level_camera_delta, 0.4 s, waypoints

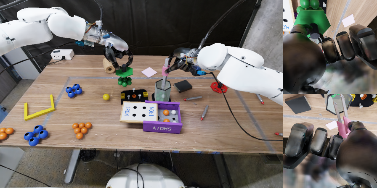R 111 413 537, -48 87 15, -32 -1 -95, 22, tips -20 -144 239, -19 -177 240, -3 -138 146, 20 -138 142, 36 -148 131. L -80 396 533, 13 99 -11, 64 0 77, 17, tips -27 154 226, -29 180 227, -6 148 137, 11 154 131, 27 162 117. Camera 631, -1 73 68, 100 1 0

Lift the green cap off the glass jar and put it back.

R504460474500474501502t500500500i500500500 L500500500500500500485t500500500i500500500r500500500
